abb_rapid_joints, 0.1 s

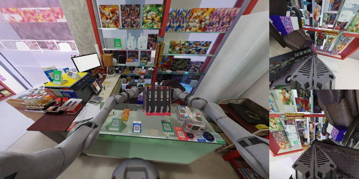R joints -37 -46 -11 -70 140 -27 -8, 751 -340 254, 90 36 -26, -27 0 -96, 0. L joints 23 7 18 -62 -114 31 13, 755 -76 252, 69 -69 -20, 27 -1 96, 0. Base. Camera 62 23 743, 81 0 -58, 0 -100 1
T_ROB_R: MoveAbsJ [-36.6,-46.1,-11.4,-70.3,139.6,-27.2,-8.3], vmax, fine, tool0;
T_ROB_R: g_MoveTo 0.0;
T_ROB_L: MoveAbsJ [23.1,7.5,18.4,-61.7,-114.2,30.8,12.7], vmax, fine, tool0;
T_ROB_L: g_MoveTo 0.0;
Set_base [0.0,0.0,0.0];

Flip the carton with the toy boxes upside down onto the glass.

T_ROB_R: MoveAbsJ [-40.0,-46.0,-7.1,-74.6,140.1,-26.6,-11.9], vmax, fine, tool0;
T_ROB_L: MoveAbsJ [25.7,7.6,17.5,-66.7,-115.5,30.1,16.2], vmax, fine, tool0;
